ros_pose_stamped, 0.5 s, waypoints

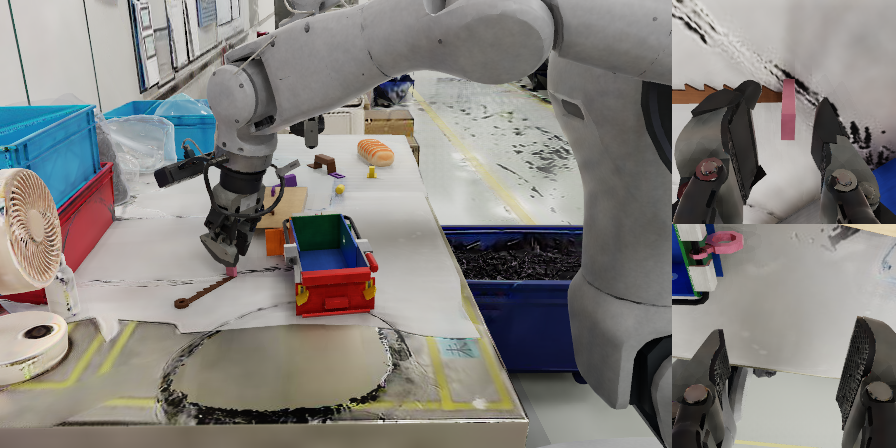R 474 -155 168, 0 0 -100, 14 -99 0, 63. L 586 13 41, 21 -14 -97, -56 -83 0, 26. Camera 447 791 400, -2 -93 -38, -100 2 0
right_pose: {position: {x: 0.4739, y: -0.1548, z: 0.1679}, orientation: {x: -0.997, y: -0.071, z: 0.002, w: 0.002}}
right_gripper: {position: 0.0629}
left_pose: {position: {x: 0.5859, y: 0.0132, z: 0.0406}, orientation: {x: 0.948, y: -0.291, z: 0.121, w: 0.038}}
left_gripper: {position: 0.0256}

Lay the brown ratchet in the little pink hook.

right_pose: {position: {x: 0.4739, y: -0.1548, z: 0.1680}, orientation: {x: -0.998, y: -0.069, z: -0.001, w: 0.006}}
right_gripper: {position: 0.0620}
left_pose: {position: {x: 0.5872, y: 0.0110, z: 0.0339}, orientation: {x: 0.948, y: -0.293, z: 0.120, w: 0.037}}
left_gripper: {position: 0.0000}
